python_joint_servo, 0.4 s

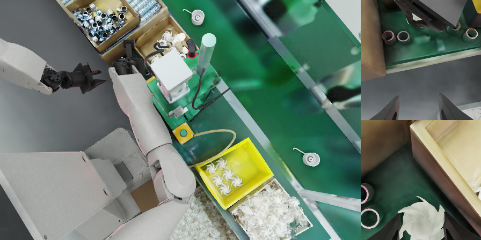R joints -50 2 93 74 -86 -48 -42, 445 319 28, 29 29 -91, 81 -58 7, 43. L joints -8 90 -58 -129 72 -10 -35, 296 345 70, 67 -12 -74, -18 -98 0, 41. Camera 397 -85 1117, 6 9 -99, 82 -58 -1
right.servo_j([-0.877, 0.034, 1.622, 1.298, -1.496, -0.842, -0.739])
right.gripper.move(0.043)
left.servo_j([-0.134, 1.573, -1.011, -2.246, 1.265, -0.172, -0.604])
left.gripper.move(0.041)

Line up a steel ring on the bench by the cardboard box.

right.servo_j([-0.901, 0.035, 1.647, 1.300, -1.529, -0.824, -0.745])
right.gripper.move(0.062)
left.servo_j([-0.129, 1.572, -1.005, -2.249, 1.271, -0.159, -0.609])
